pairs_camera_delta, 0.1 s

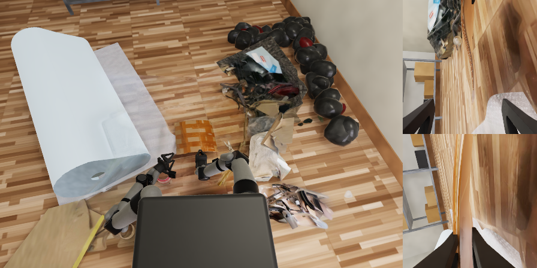R -8 111 1414, -8 -67 74, -5 74 67, 11. L -174 144 1371, 64 -51 58, -4 73 68, 62. Camera 1422, 1 -49 -87

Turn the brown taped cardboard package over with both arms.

R: position x=+1 y=-4 z=-1 rotation rx=+0.8 ry=+0.0 rz=-0.2 grip=-11 | L: position x=-1 y=-1 z=+0 rotation rx=-0.3 ry=+0.3 rz=+0.3 grip=+1
